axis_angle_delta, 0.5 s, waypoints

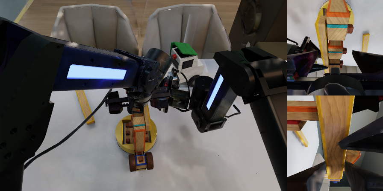R 458 -26 182, 38 92 1, -1 0 100, 31. L 392 3 197, 42 3 -90, -5 100 2, 83. Camera 5 27 702, 64 -7 -76, -11 -99 0

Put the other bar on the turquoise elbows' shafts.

right position: 0.2 0.7 -0.1; rotation: -0.04 0.72 0.69 1.5; gripper: 0.0
left position: 1.4 2.8 5.6; rotation: 0.53 0.11 -0.84 0.5; gripper: 8.4
